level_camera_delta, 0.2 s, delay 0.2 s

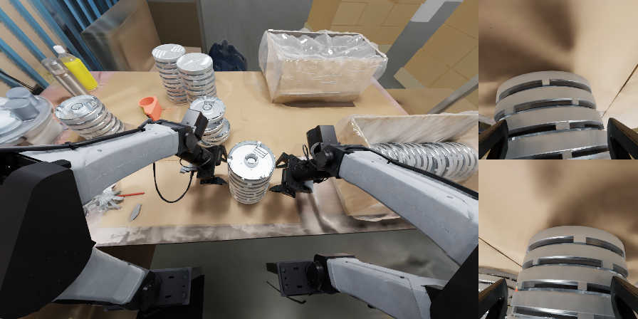R 135 474 233, -53 82 21, -20 12 -97, 81. L -36 475 253, 57 82 3, 10 -11 99, 81. Camera 548, 2 84 54, 100 -3 0

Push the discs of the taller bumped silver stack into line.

R476496493501490504499 L523496488500508496499
